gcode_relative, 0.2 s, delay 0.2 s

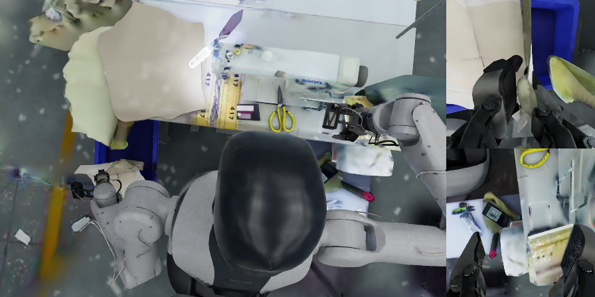R 319 -267 566, 3 37 -93, 100 -9 0, 84. L 43 594 168, 36 47 -81, 88 12 46, 1. Camera 121 60 1516, 7 2 -100, 14 -99 -1

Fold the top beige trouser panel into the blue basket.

T2 G91 G1 X20.6 Y1.7 Z-0.1 A0.3 B-2.0 C0.1 S0.0
